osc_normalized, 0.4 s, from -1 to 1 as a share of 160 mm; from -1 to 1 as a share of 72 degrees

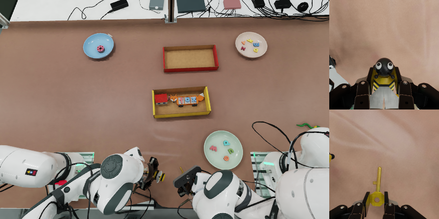R -58 -60 63, 30 18 -94, 53 -85 0, 28. L -38 88 89, -8 -29 -95, 93 -37 3, 35. Camera -12 26 938, 33 2 -94, -1 -100 -2

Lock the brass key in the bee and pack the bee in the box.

[0.168, -0.063, 0.328, -0.010, -0.122, 0.141, 1.00, 0.369, -0.162, 0.393, 0.003, 0.070, 0.134, 0.99]
